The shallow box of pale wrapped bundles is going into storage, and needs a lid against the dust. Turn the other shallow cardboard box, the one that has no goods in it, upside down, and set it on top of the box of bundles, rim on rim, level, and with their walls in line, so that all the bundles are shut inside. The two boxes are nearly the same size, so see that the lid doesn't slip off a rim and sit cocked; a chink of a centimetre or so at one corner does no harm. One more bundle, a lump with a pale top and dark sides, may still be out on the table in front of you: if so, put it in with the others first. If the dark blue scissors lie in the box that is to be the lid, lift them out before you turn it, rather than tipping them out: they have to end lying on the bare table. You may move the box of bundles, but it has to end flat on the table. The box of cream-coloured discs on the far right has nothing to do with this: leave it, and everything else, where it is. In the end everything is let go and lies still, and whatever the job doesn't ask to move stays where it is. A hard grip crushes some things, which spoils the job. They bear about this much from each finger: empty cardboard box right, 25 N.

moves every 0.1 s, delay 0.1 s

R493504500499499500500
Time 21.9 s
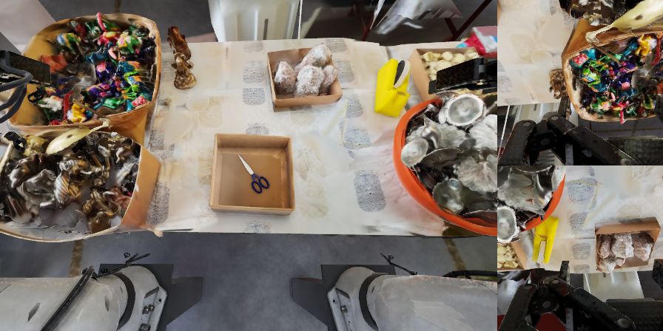C567 R588579320499588548400500499087e573538170 L409578320499587549400500499088e420538170

R486507500498498499500
R471515499496495499493
R462519499494494499493
R451525499492492498488
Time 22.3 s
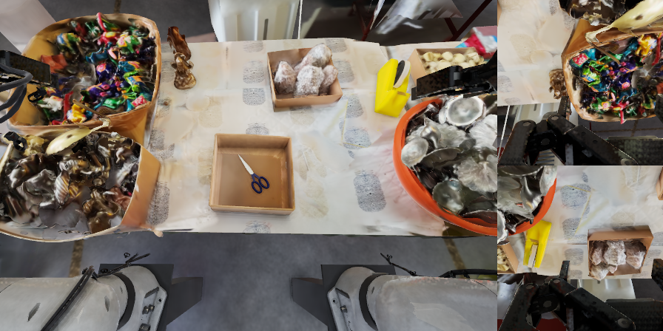C567 R580584319498590544400501494083e574537171 L409578320499587549400500499088e420538170

R447526500492491497494
R444529500492491498489
R446528500492492498494
R447531500492492498488
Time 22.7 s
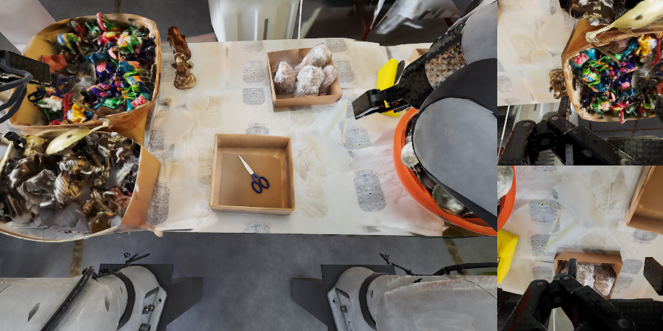C567 R558595318497595532402503480070e579530179 L409578320499587549400500499088e420538170

R448533501492492498493
R451537500492492498488
R453539500493492498494
R454541501493492499492
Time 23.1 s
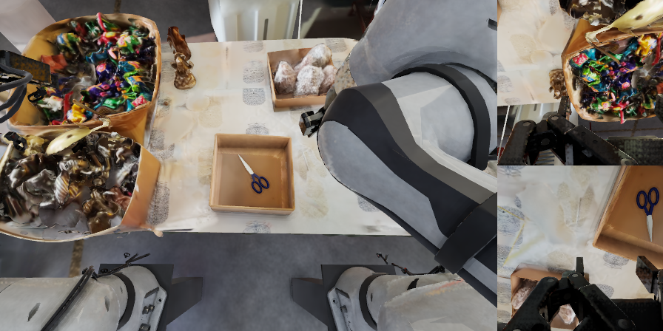C567 R537610317497598520406504467057e578519195 L409578320499587549400500499088e420538170

R456543501493492499500
R459546501493493498494
R461547501494493498500
R465549501494493498493
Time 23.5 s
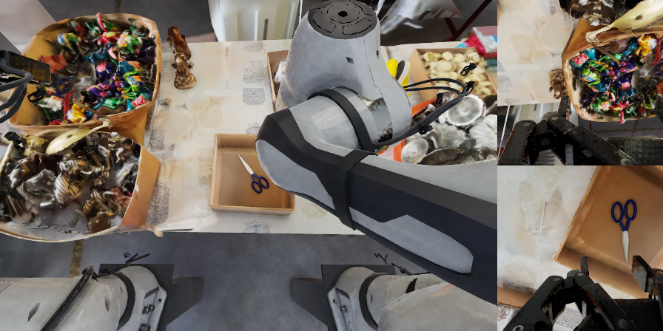C567 R520629317498600509410502456049e572512217 L409578320499587549400500499088e420538170

R467550501494494498500
R473543502495495498495
R479535503497496499500
R488520502499497499500
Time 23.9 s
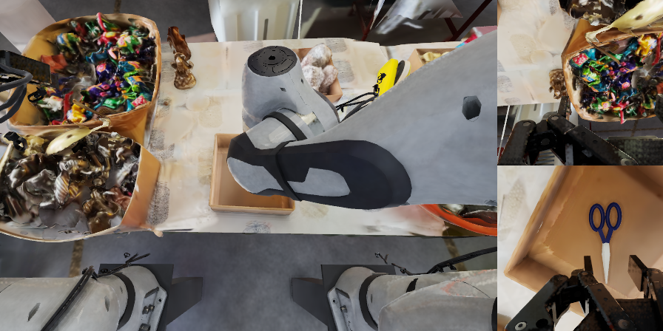C567 R507649316500600500414500448043e564511241 L409578320499587549400500499088e420538170

R492513501
R497504501
hold
hold
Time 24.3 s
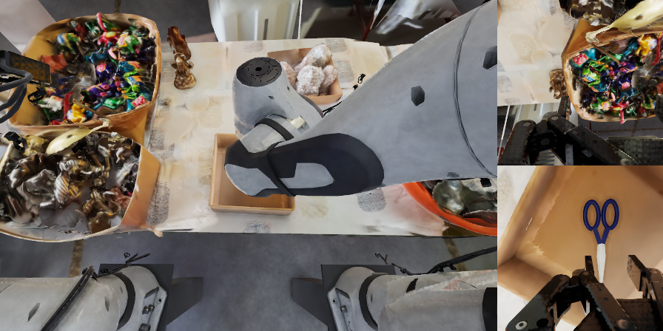C567 R504653317501600500415500447042e562513249 L409578320499587549400500499088e420538170

hold
R499510499
R499520497
R499533497
R499537499
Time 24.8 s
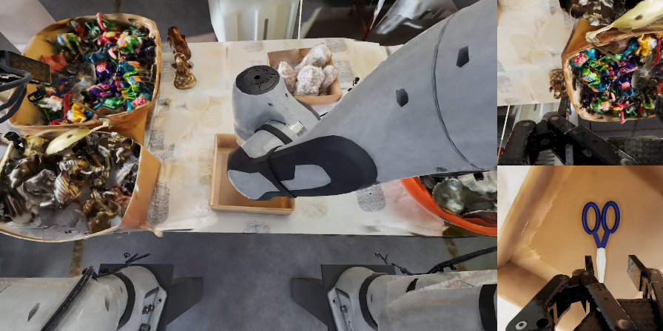C567 R504659316501600500416501446042e561514253 L409578320499587549400500499088e420538170

R500532501
R499525501
R499516502
R499513501
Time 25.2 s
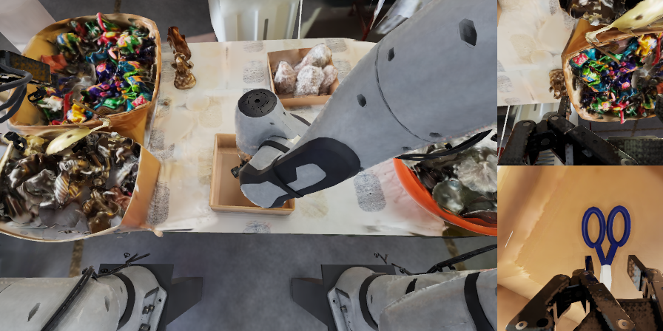C567 R504671315501600500415500447042e559519264 L409578320499587549400500499088e420538170

R499511500
R499509500
R499506501
R499505501
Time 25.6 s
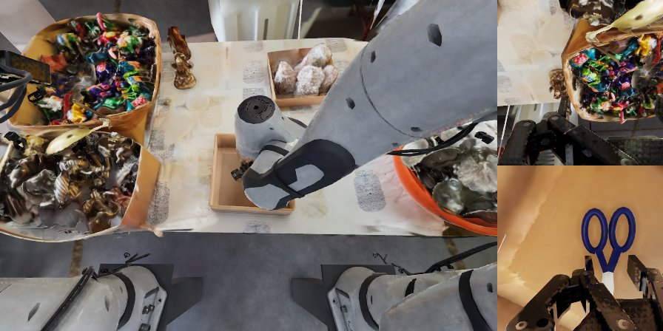C567 R504675315501600500416501446042e558520268 L409578320499587549400500499088e420538170

R499506501499500501460
R499506501499500501460
R500506501499500501460
R503505502499500500469
